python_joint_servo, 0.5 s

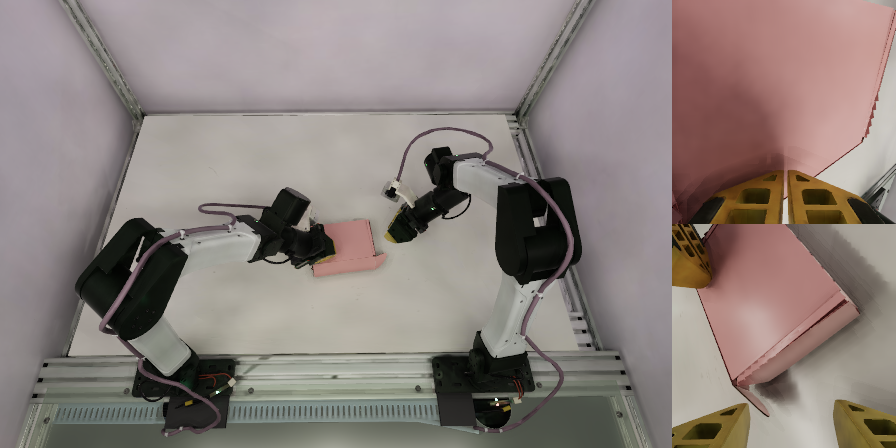R joints 9 111 72 -55 -44 -49, 309 -138 63, -17 68 -71, 78 -35 -52, 41. L joints -38 98 49 -7 27 -57, 260 4 52, 11 -67 -74, 13 -73 68, 0. Camera -112 -3 852, 49 -1 -87, -1 -100 0
right.servo_j([0.157, 1.946, 1.263, -0.960, -0.774, -0.863])
right.gripper.move(0.041)
left.servo_j([-0.662, 1.713, 0.859, -0.115, 0.472, -0.993])
left.gripper.move(0.000)

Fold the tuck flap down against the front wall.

right.servo_j([0.099, 2.126, 1.350, -1.264, -0.890, -1.548])
right.gripper.move(0.031)
left.servo_j([-0.664, 1.730, 0.866, -0.133, 0.464, -0.989])
